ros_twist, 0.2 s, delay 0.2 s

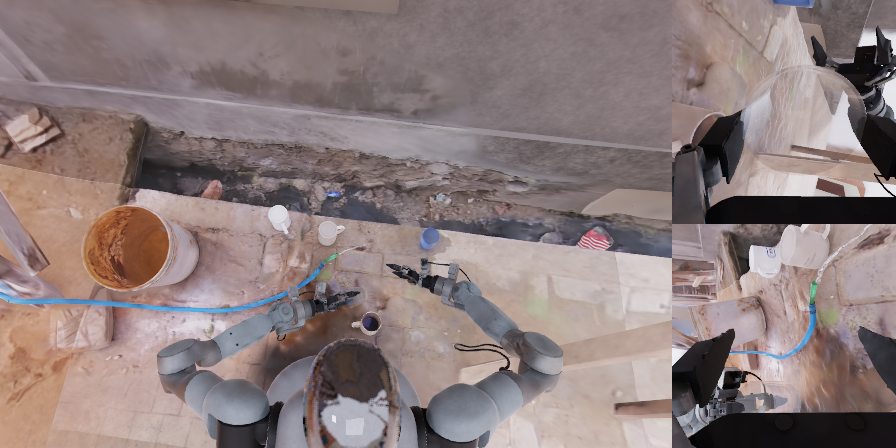R 490 -170 244, 40 84 -36, -3 -38 -92, 92. L 379 -35 235, 32 -88 -35, 16 -32 94, 74. Camera 75 22 1609, 40 1 -92, 3 -100 0

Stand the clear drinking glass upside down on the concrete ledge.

right_twist: {linear: {x: -0.048, y: 0.063, z: 0.021}, angular: {x: 0.50, y: 0.05, z: 0.03}}
right_gripper: {position: 0.092}
left_twist: {linear: {x: 0.072, y: -0.008, z: 0.017}, angular: {x: -0.43, y: -0.07, z: 0.10}}
left_gripper: {position: 0.033}
